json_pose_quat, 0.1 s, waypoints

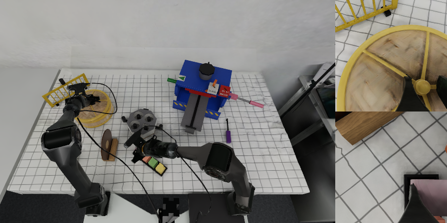R 226 145 49, 29 40 -87, 80 -60 -1, 32. L 487 435 112, 62 18 -77, 27 -96 0, 34. Camera -104 22 910, 55 -2 -84, 0 -100 2
{"right": {"position": [0.226, 0.145, 0.049], "rotation": [0.118, -0.864, -0.434, -0.228], "gripper": 0.032}, "left": {"position": [0.487, 0.435, 0.112], "rotation": [0.048, -0.931, -0.130, -0.339], "gripper": 0.034}}

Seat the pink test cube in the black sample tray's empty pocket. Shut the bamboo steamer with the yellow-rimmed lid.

{"right": {"position": [0.227, 0.144, 0.027], "rotation": [0.114, -0.865, -0.431, -0.230], "gripper": 0.025}, "left": {"position": [0.487, 0.435, 0.113], "rotation": [0.048, -0.931, -0.130, -0.338]}}
